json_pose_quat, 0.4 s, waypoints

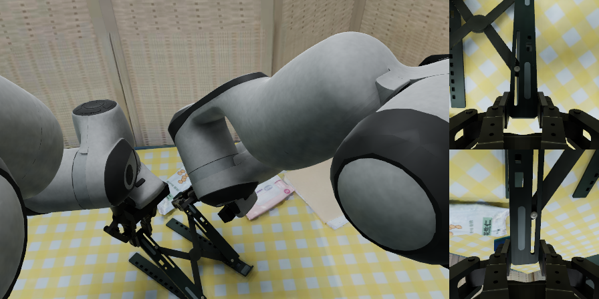R 544 114 151, 36 59 -72, -80 60 9, 27. L 450 205 154, -3 -4 -100, -76 65 0, 26. Camera -42 38 798, 76 -4 -65, -9 -100 -4
{"right": {"position": [0.544, 0.114, 0.151], "rotation": [0.311, -0.399, 0.838, 0.204], "gripper": 0.027}, "left": {"position": [0.450, 0.205, 0.154], "rotation": [0.021, 0.419, -0.908, 0.010], "gripper": 0.026}}

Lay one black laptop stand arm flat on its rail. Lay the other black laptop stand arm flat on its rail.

{"right": {"position": [0.558, 0.145, 0.101], "rotation": [0.234, -0.415, 0.862, 0.173], "gripper": 0.000}, "left": {"position": [0.476, 0.224, 0.104], "rotation": [0.108, 0.425, -0.897, 0.054], "gripper": 0.000}}
